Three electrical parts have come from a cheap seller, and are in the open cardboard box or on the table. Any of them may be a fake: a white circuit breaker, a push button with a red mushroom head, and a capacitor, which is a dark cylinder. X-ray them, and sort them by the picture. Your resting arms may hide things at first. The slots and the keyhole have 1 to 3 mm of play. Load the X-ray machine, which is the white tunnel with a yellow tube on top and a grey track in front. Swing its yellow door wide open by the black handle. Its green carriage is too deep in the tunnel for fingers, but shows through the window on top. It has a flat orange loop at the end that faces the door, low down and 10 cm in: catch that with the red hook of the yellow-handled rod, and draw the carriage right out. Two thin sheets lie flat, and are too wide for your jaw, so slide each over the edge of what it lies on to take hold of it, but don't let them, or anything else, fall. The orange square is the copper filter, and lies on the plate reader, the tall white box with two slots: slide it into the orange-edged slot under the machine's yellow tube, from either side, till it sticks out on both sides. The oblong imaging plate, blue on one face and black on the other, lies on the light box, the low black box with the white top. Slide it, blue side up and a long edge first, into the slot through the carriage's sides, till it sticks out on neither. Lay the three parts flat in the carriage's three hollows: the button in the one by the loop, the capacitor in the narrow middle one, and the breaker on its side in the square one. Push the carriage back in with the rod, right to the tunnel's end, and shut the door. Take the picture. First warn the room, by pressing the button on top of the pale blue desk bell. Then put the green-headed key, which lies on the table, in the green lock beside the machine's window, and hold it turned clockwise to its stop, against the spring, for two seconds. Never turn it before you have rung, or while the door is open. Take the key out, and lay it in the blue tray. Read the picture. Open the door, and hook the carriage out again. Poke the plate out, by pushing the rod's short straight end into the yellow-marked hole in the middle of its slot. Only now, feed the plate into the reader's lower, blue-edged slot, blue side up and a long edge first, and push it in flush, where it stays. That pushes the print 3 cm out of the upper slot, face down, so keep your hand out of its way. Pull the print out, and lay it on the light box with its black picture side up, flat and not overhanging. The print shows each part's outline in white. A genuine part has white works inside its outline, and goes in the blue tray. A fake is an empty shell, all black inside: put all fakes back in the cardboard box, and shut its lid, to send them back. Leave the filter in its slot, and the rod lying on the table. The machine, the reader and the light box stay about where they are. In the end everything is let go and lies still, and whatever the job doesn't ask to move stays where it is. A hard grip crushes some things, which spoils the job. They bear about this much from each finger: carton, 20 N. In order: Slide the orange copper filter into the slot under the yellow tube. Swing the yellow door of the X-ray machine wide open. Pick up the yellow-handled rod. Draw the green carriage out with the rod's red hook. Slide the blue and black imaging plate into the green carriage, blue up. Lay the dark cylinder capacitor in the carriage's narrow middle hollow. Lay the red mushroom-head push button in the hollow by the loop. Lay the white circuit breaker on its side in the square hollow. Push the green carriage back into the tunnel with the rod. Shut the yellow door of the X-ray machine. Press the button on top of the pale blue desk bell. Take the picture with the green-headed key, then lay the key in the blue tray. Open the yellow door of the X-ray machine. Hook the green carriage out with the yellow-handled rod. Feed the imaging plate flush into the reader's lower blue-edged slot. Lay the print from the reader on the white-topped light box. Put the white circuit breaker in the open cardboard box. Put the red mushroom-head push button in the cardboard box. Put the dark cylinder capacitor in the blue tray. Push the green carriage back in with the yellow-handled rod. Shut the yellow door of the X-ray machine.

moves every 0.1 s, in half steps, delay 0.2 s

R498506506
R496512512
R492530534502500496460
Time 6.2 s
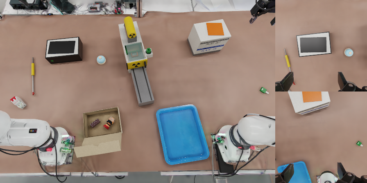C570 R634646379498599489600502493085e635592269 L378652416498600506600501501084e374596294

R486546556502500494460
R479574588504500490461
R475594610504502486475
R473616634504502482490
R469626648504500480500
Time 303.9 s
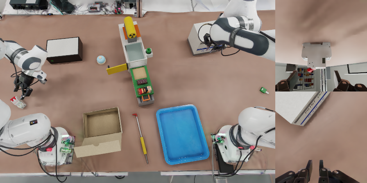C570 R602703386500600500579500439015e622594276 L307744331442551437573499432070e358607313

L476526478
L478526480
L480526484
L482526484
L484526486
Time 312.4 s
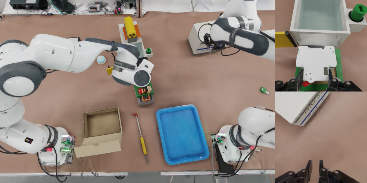C570 R602703386500600500579500439015e622594276 L502735366498586550597490522045e406612311

L510490508502500494490
L504494504
hold
hold
hold
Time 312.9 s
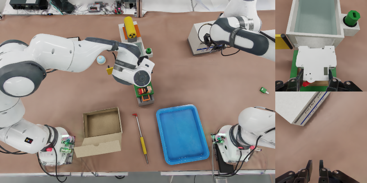C570 R602703386500600500579500439015e622594276 L504733368500585552597486522045e406612311

hold
hold
hold
hold
hold
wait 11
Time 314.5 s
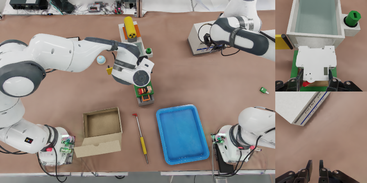C570 R602703386500600500579500439015e622594276 L504733368500585552597486522045e405612311

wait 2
L500504500
L502506500
L502508500
L502512500
L502516500
L502522500
L504524500
L504526502
L506526502
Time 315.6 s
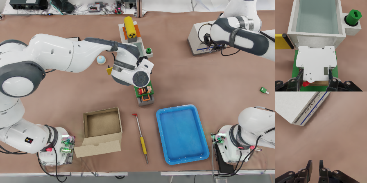C570 R602703386500600500579500439015e622594276 L503734367500585552597487521045e405612311

L508526504
L510524504
L510522504
L510522502
L508522502
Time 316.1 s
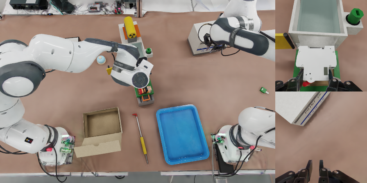C570 R602703386500600500579500439015e622594276 L502735367500585553597487521045e405612311

L504522500
L500518500
L500512500498500502490
L498508500
L498508500498500510490
